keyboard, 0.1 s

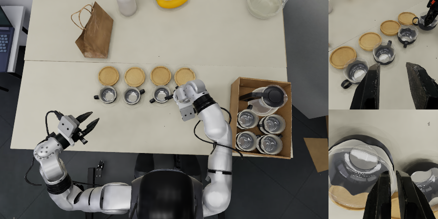R 47 833 194, -6 99 11, -94 -2 -35, 4. L -247 683 97, 60 43 67, 75 -1 -66, 26. Camera 896, -1 98 18, 100 1 0

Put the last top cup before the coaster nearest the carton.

R> a2 f1 x4
